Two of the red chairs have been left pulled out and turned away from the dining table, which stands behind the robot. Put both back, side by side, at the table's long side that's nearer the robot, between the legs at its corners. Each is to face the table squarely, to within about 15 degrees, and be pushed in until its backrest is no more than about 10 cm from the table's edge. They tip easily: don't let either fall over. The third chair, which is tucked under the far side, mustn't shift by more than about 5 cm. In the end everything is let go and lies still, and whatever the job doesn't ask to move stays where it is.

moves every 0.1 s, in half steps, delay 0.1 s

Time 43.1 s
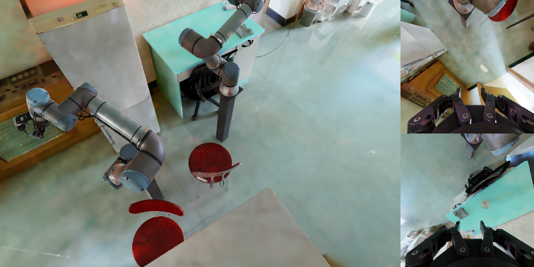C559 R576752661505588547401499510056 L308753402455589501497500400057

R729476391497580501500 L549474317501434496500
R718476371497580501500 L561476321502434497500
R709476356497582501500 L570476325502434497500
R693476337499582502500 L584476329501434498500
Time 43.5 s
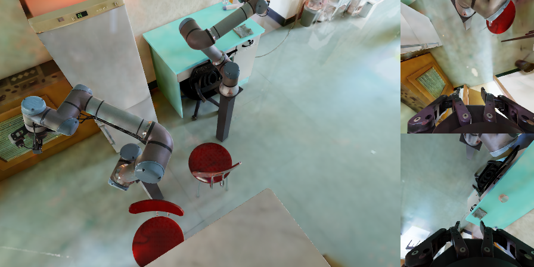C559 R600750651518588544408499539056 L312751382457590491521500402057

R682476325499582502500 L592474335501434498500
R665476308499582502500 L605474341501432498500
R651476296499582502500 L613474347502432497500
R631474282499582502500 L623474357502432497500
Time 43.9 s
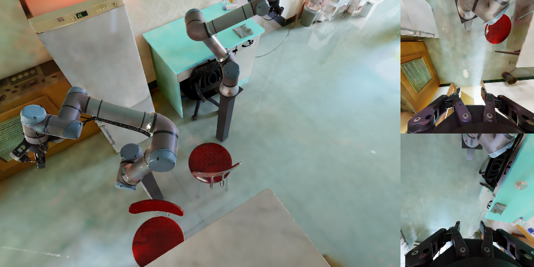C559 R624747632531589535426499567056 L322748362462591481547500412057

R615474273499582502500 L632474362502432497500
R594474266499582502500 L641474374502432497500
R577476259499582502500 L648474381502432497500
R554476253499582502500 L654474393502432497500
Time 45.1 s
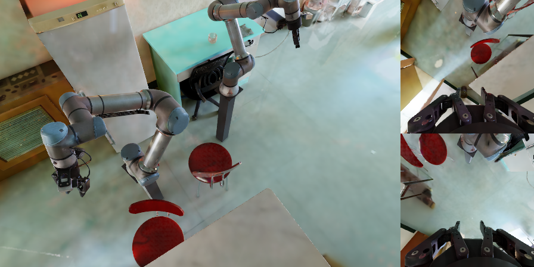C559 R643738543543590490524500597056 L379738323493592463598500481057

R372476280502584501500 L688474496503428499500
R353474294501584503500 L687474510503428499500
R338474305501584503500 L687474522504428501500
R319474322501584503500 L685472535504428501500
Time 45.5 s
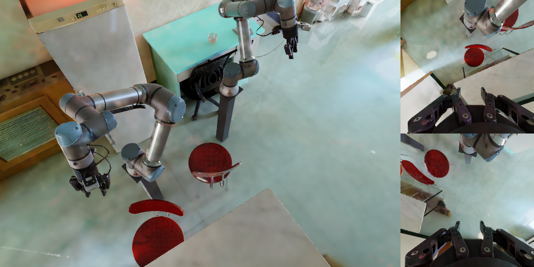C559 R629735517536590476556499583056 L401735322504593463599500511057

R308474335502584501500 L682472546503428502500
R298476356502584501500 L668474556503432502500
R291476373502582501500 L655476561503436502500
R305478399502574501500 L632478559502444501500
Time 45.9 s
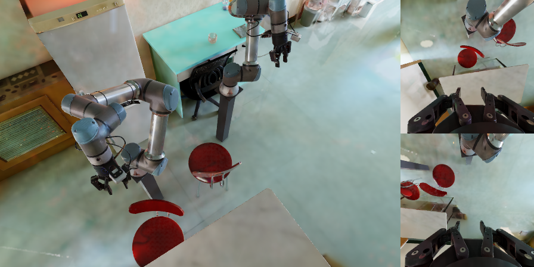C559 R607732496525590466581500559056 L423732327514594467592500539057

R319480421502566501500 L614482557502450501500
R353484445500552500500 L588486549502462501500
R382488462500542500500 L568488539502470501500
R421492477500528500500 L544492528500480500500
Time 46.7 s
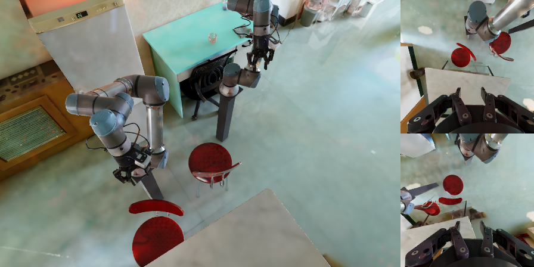C559 R578729483511591459597500525056 L441729336521594473578500563057

hold
hold
hold
hold
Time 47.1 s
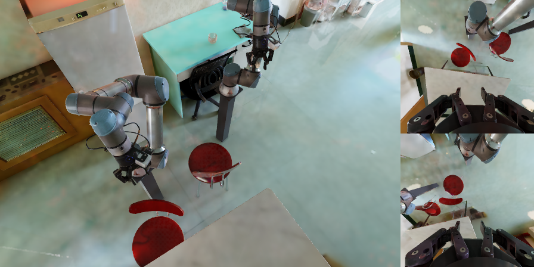C559 R577729483511591459597500525056 L442729336522594474577500564057

hold
R494514491502494501500 L492518502504508498500
R491528482503488502500 L485534504509516494500
R478554461505478506500 L469572510518532491500
R472578442507468507500 L455602515526546487500
R460608421510458510500 L439640521535562481500
R451630403512448511500 L427670525542574478500
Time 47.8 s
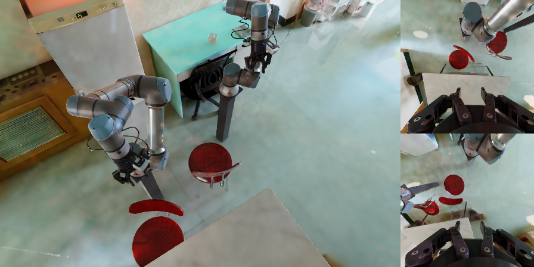C559 R575734479512592462595501532056 L439736337522595477583494555057

R444648391514442512500 L419690526547582474500
R439660385514438512500 L415702528551588472500
R437666381515436513500 L411708531551590472500
R435668380515434513500 L411710531552592470500
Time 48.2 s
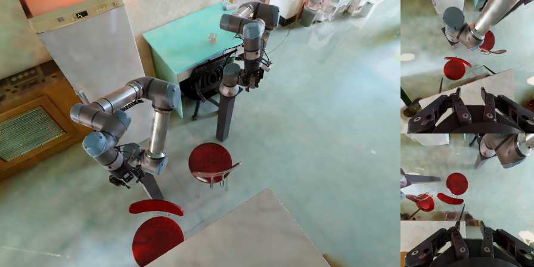C559 R570748468515594469587503550056 L431754340525596486594480528057

R435670380514434515500 L410712532552592470500
R434670377514434515500 L412712532552594470500
R436670378514434515500 L412712532552594470500
R436670378515434513500 L412712532552594470500
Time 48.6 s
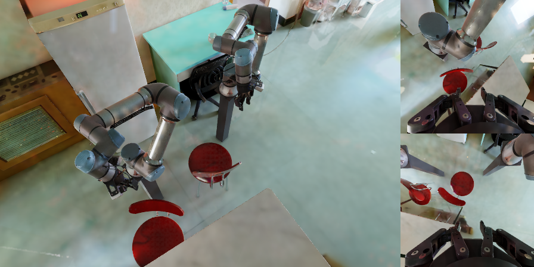C559 R562768454516596479570504571056 L420779343533594496593466486057

R436672378517434514500 L412712532552592470500
R436670378517434514500 L412712532554592472500
R434670377516432516500 L412712532554592472500
R434670377514432515500 L412712532554592472500
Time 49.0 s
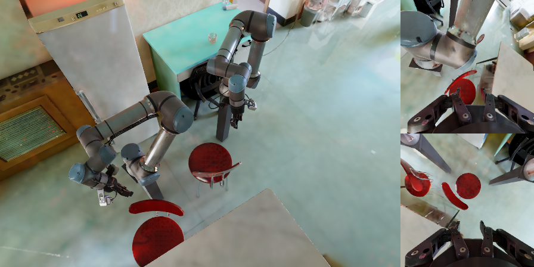C559 R553790437514599491545502589056 L407808346545589501572464440057

R434670377514432515500 L422714531551590472500
R436670375514432515500 L432718531551588472500
R434670377515434513500 L460720526544578475500
R434670377515434513500 L486722524540570477500
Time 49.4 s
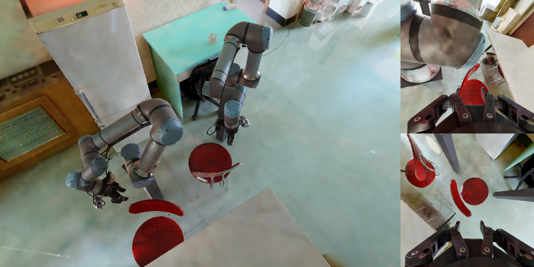C559 R545811422509600501518498598056 L397833350556583501540474412057

R438676386515438513500 L525700517529550483500
R442682394514442512500 L555676512520534489500
R448690413512450511500 L564634506512520494500
R455696428510456510500 L564602503507510497500
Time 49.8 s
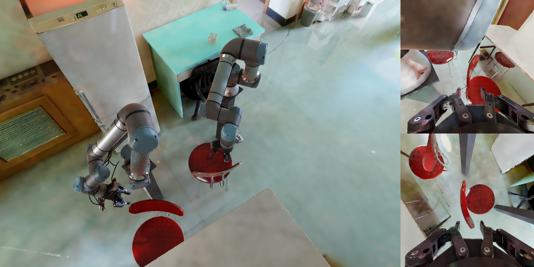C559 R537831408503600508493492599056 L397858352562578498517484403057

R467684456507468507500 L548566501504504498500
R479672478504480505500 L532540500
R487640494502488504500 L519520501
R495614504502494501500 L509510501
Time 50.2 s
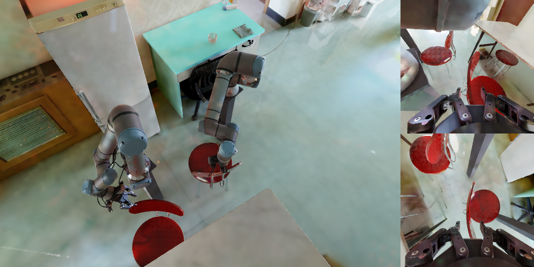C559 R532851402498599512480488597056 L403867352563578498514486402057

R498576506 L506504502
R501548506 L504502501
R502526504
R501514503
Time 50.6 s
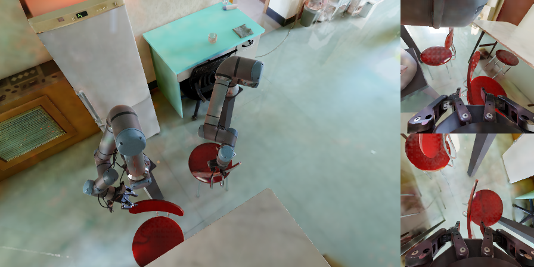C559 R532863402497599512477488597056 L404868352563578498514486402057

R502508501
R502504501
hold
hold
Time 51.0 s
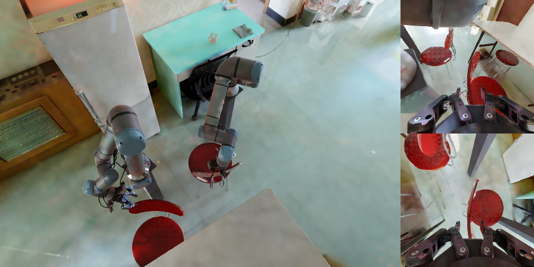C559 R532865402497599512477487597056 L404868352563578498513486402057

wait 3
R497514501 L510510502
R493530503500502500500 L523520502499502502500
R492552504500504500500 L539534503
R490568508 L554546503
R490576508 L557554503
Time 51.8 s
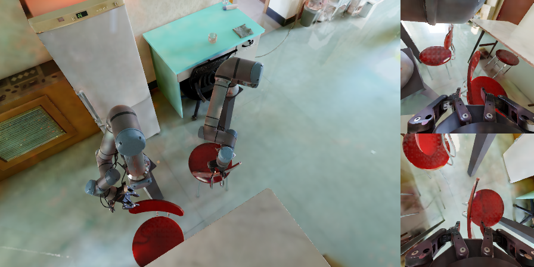C559 R531868402497599512477487597056 L407870352562578497513486402057

R492580509 L558560501
R494574508 L552556499
R494568508 L546552500
R497550505500502500460 L534538499501502498460
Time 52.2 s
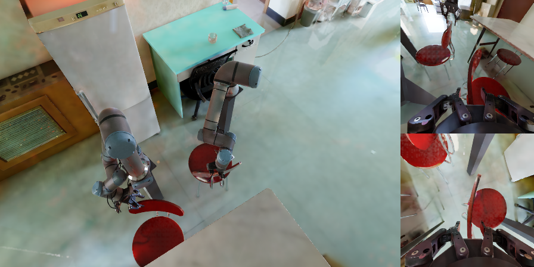C559 R531877403497599512479487597056 L413877352562578497513486402057

R498532503500502500460 L523524502501502498460
R499518502500502500460 L514514500501502498460
R499508502 L507506500
R499504502500500500460 L504504501500500500460
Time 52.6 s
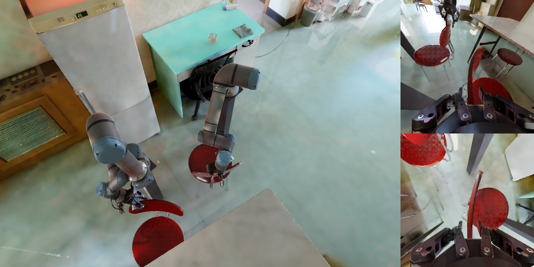C559 R530882404498599512479487597035 L416880352563578497512486402038

R499502502500500500472 L502502501500500500471
R499500502500500500482 L502500501500500500483
R499500502500500500482 L502500501500500500483
R500500500500500500482 L500500500500500500483
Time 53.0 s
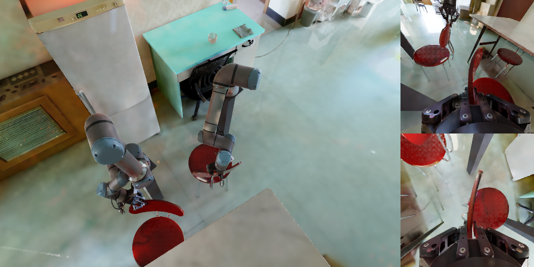C559 R530882404498599512479488597018 L416881352563578497512486402017

hold
R500498500
R500496500
R502494501
R502492501
R502492501
R502492501
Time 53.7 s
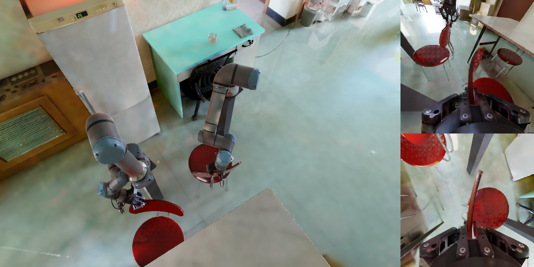C559 R530882404498599512479488597018 L416881352563578497512486402017

R502492501
R502494501
R502494501
R501494498
R499494497
R499496497
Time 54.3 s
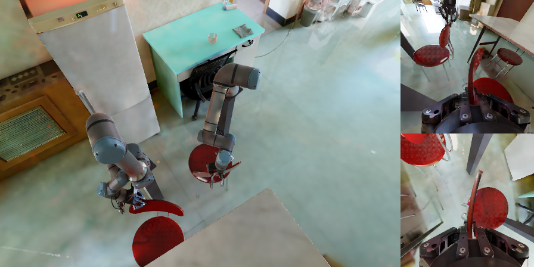C559 R531882405498599513479487597017 L416880352563578497512486402017

R501496496
R499496494
R499498494
R498498496
R498498496
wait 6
R499496509 L498498492
R497492518500498500490 L498492482
R514490519500488500490 L485490480500492500490
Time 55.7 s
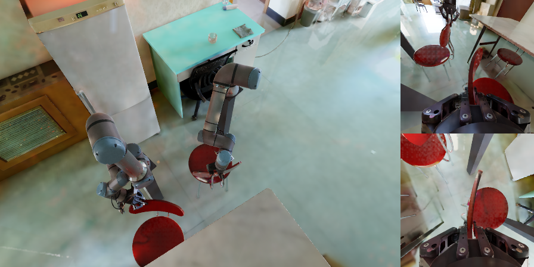C559 R531881404498599512479488597017 L416880352563578497512486402017

R529494518500480500490 L472490481500484500490
R553496515500468500490 L454492485500474500490
R574500512500460500490 L442494492500466500490
R590502514500458500490 L430496495500464500490
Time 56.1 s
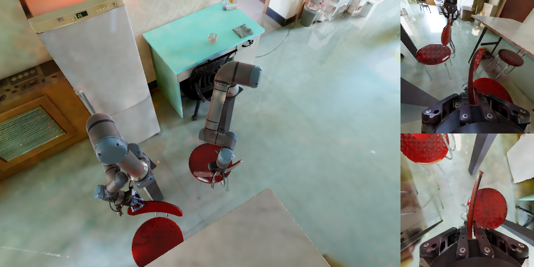C559 R533880406497599511472488595017 L414880349563578500517486402017

R602502515500456500490 L425498496500462500490
R607504518500458500490 L419498495500464500490
R610504520500458500490 L418498492500464500490
R609504525500460500490 L416498488500466500490
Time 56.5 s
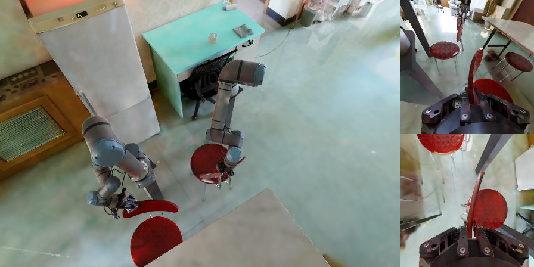C559 R544880407494599510456489589018 L405879349562578509531486406017

R610504527503460499490 L414498487500466500490
R608504531503462499490 L415498482500466500490
R608504534503462499490 L416498481500466500490
R606504537503462499490 L416498478500466500490
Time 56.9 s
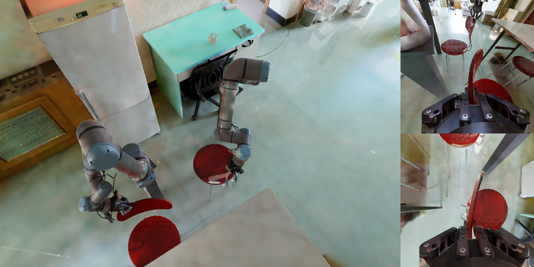C559 R557880409493599509442489581018 L395879347560578518544486411017

R605504538500462500490 L417498476500466500490
R602504539500464500490 L417498472501466498490
R599504539500464500490 L418498470501468498490
R596504540500466500490 L421496467501468498490
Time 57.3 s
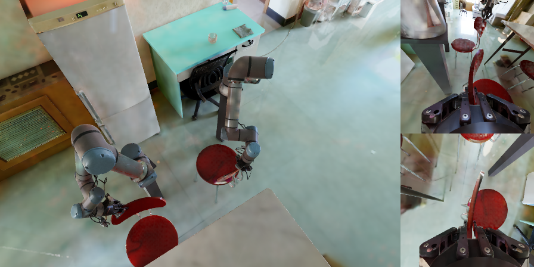C559 R568880412492599508432488572018 L386880345557578525555486417017

R593502538503466499490 L420496464500468500490
R589502530503470499490 L422496461500466500490
R586502523503474499490 L424496459500466500490
R577502505500482500490 L428496457500468500490
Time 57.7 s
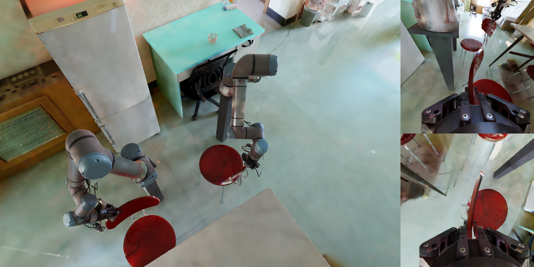C559 R580880417490599507421488561018 L376880340553578533566486426017

R568504489500490500490 L430496457500468500490
R556504468500500500490 L440500471500474500490
R545506456500508500490 L451502483500480500490
R533508445503516499490 L466502493502488501540
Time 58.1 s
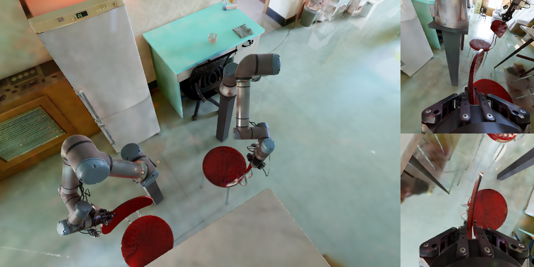C559 R589879415490599506418489557018 L368880335549578539575486435018

R524506437503522499490 L477502498502492501540
R513506429503528499490 L486500500502496501540
R504506425503534499490 L490500500500498500540
R500500500500500500490 L500500500500500500534
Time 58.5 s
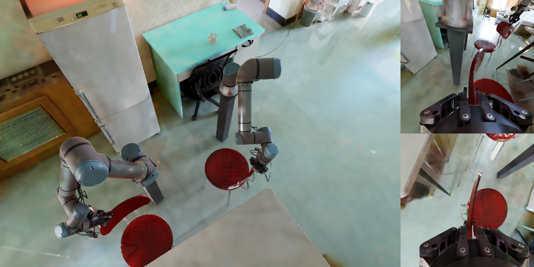C559 R592879408490599507423488563017 L365880334547578541577486438031

R500500500500500500490 L500500500500500500518
R499502516500494500490
R500502514
R500504510
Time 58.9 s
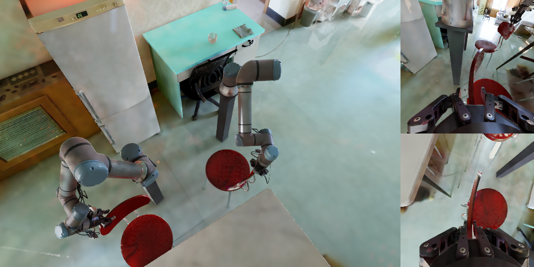C559 R592879405491599506425489565017 L365880334547578541577486438057

R500504507
R501506506
R501506506
R501506506
R501506506
R499504504
R499504504
R499504504
R499504504
R499506497503504499490 L491486492
R498506489504508501490 L481472485
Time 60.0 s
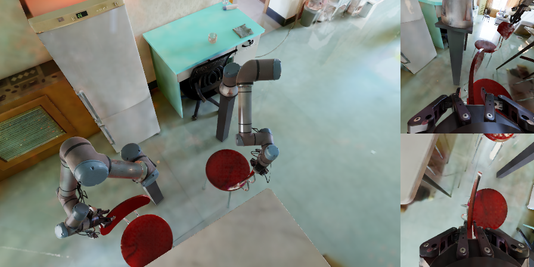C559 R592879406491599506424489564017 L365880335547578541577486438057

R498508482506514499490 L462442474500504500500
R497510473506518499490 L446418465501506498500
R493508464504522501490 L438420501508530496500
R488506458503526499490 L437428539514554490500
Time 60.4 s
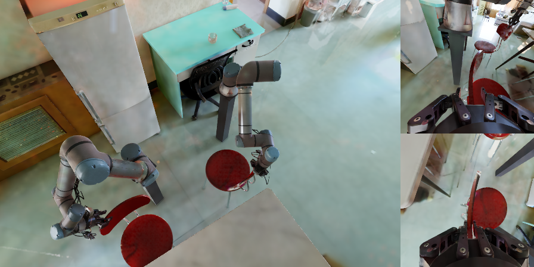C559 R592879405491599508426488567017 L363876333547578541577486438057

R484504450503528499490 L440450583521576488500
R479502442500530500490 L445466615525592485500
R472502435500532500490 L452488630527602485460
R467502431500534500490 L460504635529606483460
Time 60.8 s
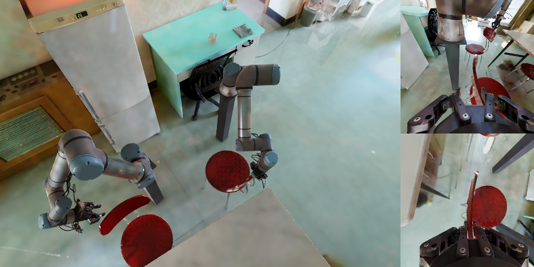C559 R590880399492599511435487575017 L354868340561573532556489418057

R457500424500536500490 L479550614530610482460
R452500418498536499490 L498590591530610482490
R443498414498538499490 L516634565528612481468
R434498413498540499490 L529664547528612481483
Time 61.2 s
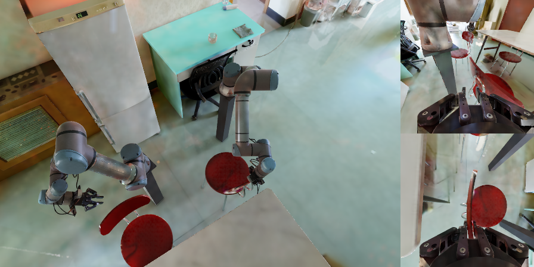C559 R586880391493599512446486583017 L350872354575566509514497401024

R425498414498540499490 L535684534528612481500
R420498415500542500490 L539694527528612481500
R412498420500542500490 L547704520527602482500
R408498422500542500490 L554708513524592483500
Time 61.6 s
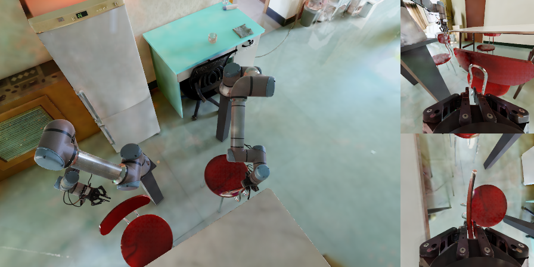C559 R578880381495599513460486591017 L354893359577560480469509406013

R404498428498544499490 L560712505520578485500
R397498434498544499490 L567712498518566488500
R394500442498544499490 L565696494514554490500
R391500447498544499490 L565680491511546491500
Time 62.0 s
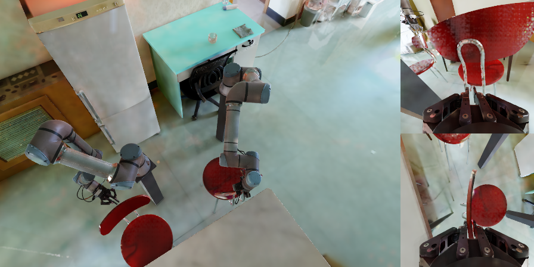C559 R566880373498599514477486596017 L360919361570559460440520423013

R389498453497544501490 L553644490510536492500
R387498456499544502490 L542616492506528495500
R385498462499544502490 L528576495505518496500
R383498468500544500490 L518546495502510497500
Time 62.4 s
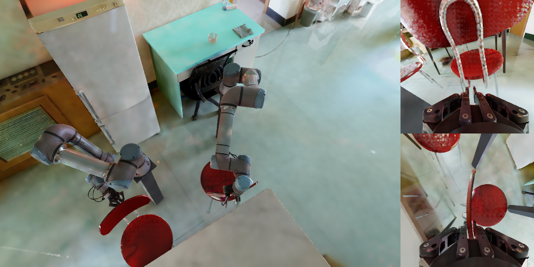C559 R555880368500599513492487599017 L366936360566559452429525434013

R382500474500544500490 L511526498501506498500
R381500479498544499490 L506512499
R379500485498544499490 L503506499
R379500489498544499490 L501504498
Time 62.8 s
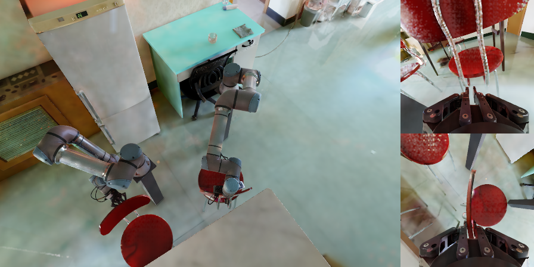C559 R542880365502599513510486599018 L368942359564559450427526437013

R379500496500544500490
R378500501500544500490
R379502506500544500490
R380500512500544500490
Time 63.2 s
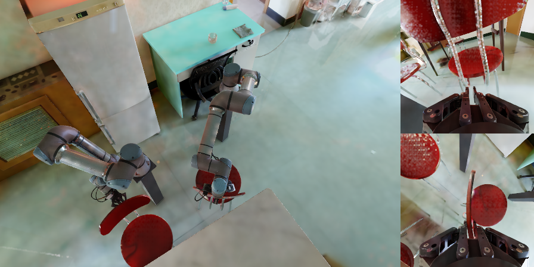C559 R526880364505599513529487595018 L368942359564558450427526437013

R381502517500544500490
R382502523500544500490
R383502528500544500490
R500500500500500500490
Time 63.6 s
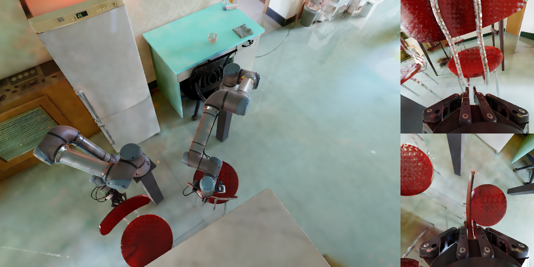C559 R514880365506599512544487589018 L368942359564558450427526437013

R500500500500500500490
R525500493500494500490
R537500489500494500490
R530500489
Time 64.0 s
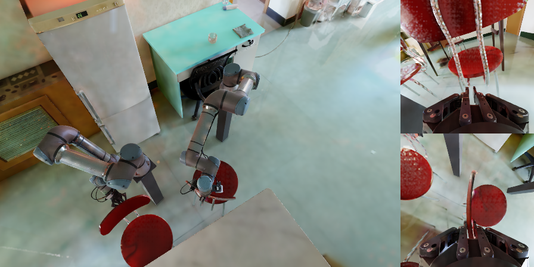C559 R511880366507599512547487587018 L368942359564558450427526437013

R520502492
R513502495
R508504496
R506504499
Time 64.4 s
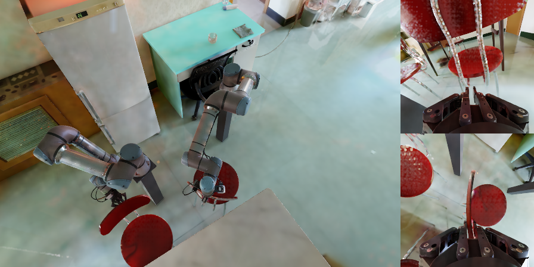C559 R514879365506599512546487588018 L368942359564558450427526437013

R504504498
R503504499
R503504499
R503504499500500500539
R503504499500500500539
R503504499500500500539
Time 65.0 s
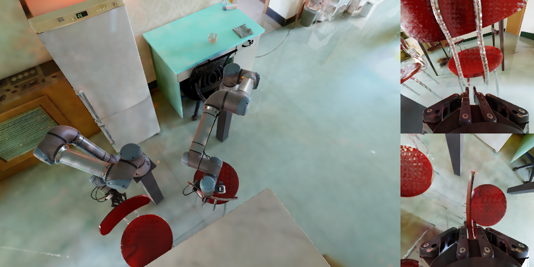C559 R514879365506599511546487588018 L368942359564558450427526437013

R503504499500500500539
R503504499501500498531
R500502500500500500516
hold
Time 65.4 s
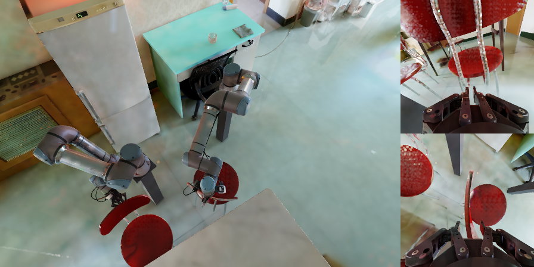C559 R514879365506599512545487588056 L368942359564558450427526437013

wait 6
R483506507
R465512515500502500500
R442518528
R422524536500504500500
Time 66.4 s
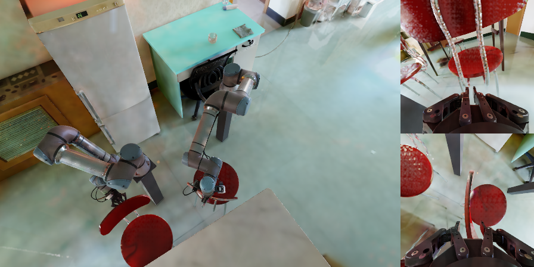C559 R513881366506599512546487588056 L368942359564558450427526437013

R419522536
R420516535
R441510525497502501460
R460504516497502501460
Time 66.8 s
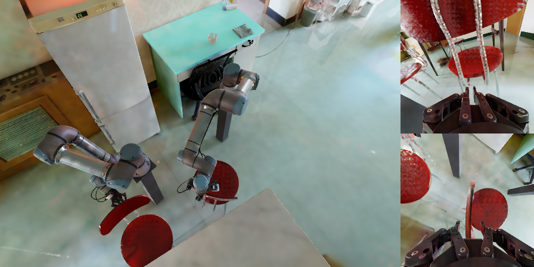C559 R505884370507599512547486587056 L368942359564558450427526437013

R477498508497502501460
R488494504
R493492500499500502460
R496492499500500500472
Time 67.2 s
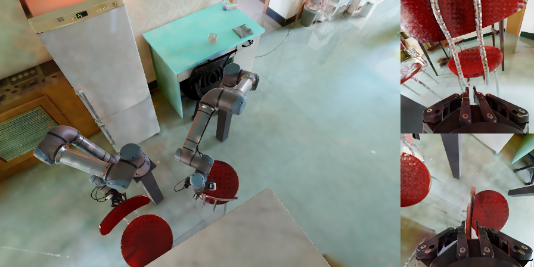C559 R501885372507599511547487587028 L368942359564558450427526437013

R498492499500500500482
R498492499500500500482
R498494499500500500482
R499494497
